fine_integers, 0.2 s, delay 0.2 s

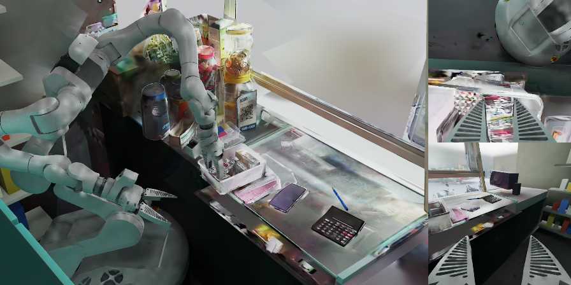R 337 -262 99, 93 1 -37, 1 -100 1, 119. L 458 32 50, 12 13 -98, -74 67 0, 54. Camera 609 -1489 1236, -8 82 -56, 99 10 0
33676,-26205,9901,26034,171,17581,11856,45823,3222,5004,-12044,27205,1033,5445

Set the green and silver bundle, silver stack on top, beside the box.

33676,-26205,9900,26034,171,17581,11855,45710,3172,7647,-12018,27256,1041,3867
